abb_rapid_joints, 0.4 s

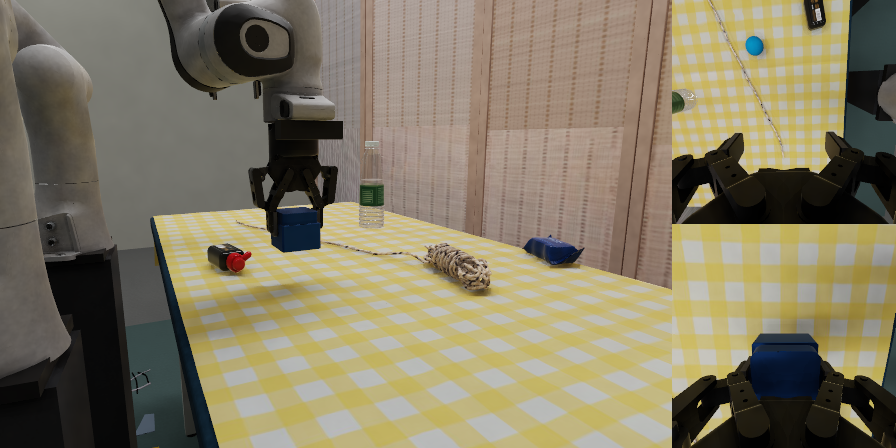R joints 9 -4 11 -158 2 154 60, 365 -118 97, -1 0 -100, -100 -7 1, 58. L joints 1 -41 0 -152 1 114 45, 342 257 323, 5 2 -100, -100 -1 -5, 85. Camera 180 -780 227, 35 92 -19, 93 -36 -1
T_ROB_R: MoveAbsJ [8.9,-3.7,11.4,-158.0,1.6,153.9,60.0], vmax, fine, tool0;
T_ROB_R: g_MoveTo 58.4;
T_ROB_L: MoveAbsJ [0.7,-41.3,0.1,-152.2,1.0,113.7,44.7], vmax, fine, tool0;
T_ROB_L: g_MoveTo 84.9;

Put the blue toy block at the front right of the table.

T_ROB_R: MoveAbsJ [8.3,4.1,11.0,-162.0,-3.8,166.1,64.2], vmax, fine, tool0;
T_ROB_R: g_MoveTo 18.4;
